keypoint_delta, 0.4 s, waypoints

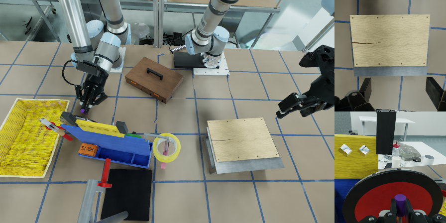R -299 560 310, -29 38 -88, -96 -10 27, 14. L 398 401 224, 0 100 0, 100 0 9, 76. Camera 813, 5 87 49, 100 -5 0

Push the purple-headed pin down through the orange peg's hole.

R504513497474476498502481493 L500500500505500500496500500
